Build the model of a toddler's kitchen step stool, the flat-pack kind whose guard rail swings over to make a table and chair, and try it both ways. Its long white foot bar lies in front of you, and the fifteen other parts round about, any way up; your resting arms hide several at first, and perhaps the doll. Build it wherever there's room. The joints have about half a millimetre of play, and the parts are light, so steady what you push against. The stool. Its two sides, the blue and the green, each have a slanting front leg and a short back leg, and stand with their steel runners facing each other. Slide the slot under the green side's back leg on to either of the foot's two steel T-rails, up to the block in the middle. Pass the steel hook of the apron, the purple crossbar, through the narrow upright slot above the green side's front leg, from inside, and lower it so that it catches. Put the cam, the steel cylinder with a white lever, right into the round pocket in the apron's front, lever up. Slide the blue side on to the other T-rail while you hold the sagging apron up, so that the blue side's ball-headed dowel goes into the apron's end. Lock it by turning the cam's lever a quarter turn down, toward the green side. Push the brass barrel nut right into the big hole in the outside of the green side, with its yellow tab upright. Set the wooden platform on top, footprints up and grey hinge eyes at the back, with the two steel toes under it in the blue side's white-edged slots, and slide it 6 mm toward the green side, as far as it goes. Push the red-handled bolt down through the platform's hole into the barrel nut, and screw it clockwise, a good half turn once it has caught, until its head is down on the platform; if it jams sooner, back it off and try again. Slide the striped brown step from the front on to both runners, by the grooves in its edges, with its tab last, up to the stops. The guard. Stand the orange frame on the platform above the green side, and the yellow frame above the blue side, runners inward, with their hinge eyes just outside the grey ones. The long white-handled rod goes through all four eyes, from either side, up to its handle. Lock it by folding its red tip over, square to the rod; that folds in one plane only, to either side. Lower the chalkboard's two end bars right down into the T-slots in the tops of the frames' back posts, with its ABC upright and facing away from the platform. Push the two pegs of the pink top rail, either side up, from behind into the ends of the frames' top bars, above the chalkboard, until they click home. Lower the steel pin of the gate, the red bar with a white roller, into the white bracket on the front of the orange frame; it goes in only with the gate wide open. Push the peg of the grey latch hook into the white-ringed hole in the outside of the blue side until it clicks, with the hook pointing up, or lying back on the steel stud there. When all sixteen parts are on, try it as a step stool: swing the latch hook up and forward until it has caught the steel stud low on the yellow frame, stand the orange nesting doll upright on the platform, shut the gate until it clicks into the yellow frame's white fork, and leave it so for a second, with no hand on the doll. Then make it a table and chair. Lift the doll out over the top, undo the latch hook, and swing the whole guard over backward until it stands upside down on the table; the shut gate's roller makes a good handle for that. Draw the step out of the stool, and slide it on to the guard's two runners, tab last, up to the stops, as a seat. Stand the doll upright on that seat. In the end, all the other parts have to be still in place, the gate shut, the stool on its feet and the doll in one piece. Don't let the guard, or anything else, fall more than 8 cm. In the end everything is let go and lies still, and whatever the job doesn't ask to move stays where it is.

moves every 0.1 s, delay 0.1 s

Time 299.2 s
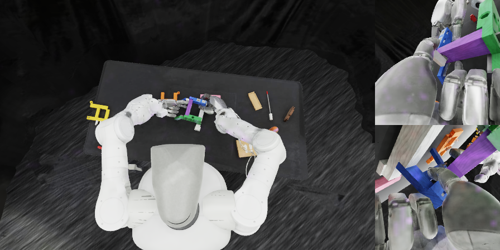C572 R514807383426563523467496406009e577729302 L493798376600502492498600503052e428714316

L495489500501501500500
L494487501
L494487501
L496490500
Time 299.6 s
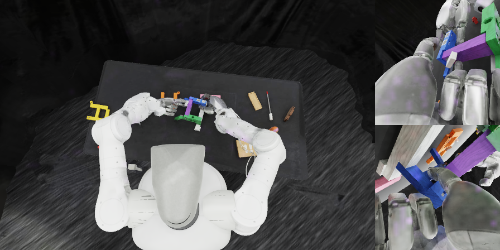C572 R514807383426563523467496406009e577729302 L491793376600502492498600504052e426711316

L498489500501500501500
L499487500
L499485502502500500500
L500486501
